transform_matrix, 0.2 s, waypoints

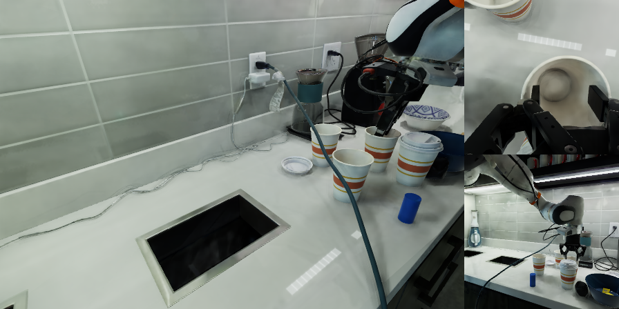R 736 32 107, 15 17 -97, 72 -70 -1, 52. Camera 97 429 397, 89 4 -46, 1 -100 -6
matrix: 0.679 0.718 0.153 0.736 0.698 -0.695 0.172 0.032 0.230 -0.010 -0.973 0.107; gripper: 0.052

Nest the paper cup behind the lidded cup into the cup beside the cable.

matrix: 0.665 0.724 0.184 0.734 0.697 -0.690 0.198 0.036 0.270 -0.003 -0.963 0.087
